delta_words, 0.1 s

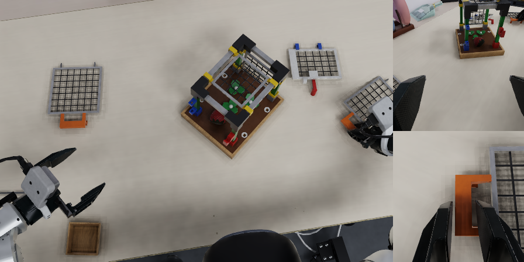R 352 911 280, -48 73 48, 80 13 59, 21. L -201 763 158, 71 29 64, 67 1 -74, 82. Camera 938, 0 96 29, 100 0 0

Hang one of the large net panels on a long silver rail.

R left 1 away 1 tipright 1 close 21 L right 0 tipaway 0 close 41
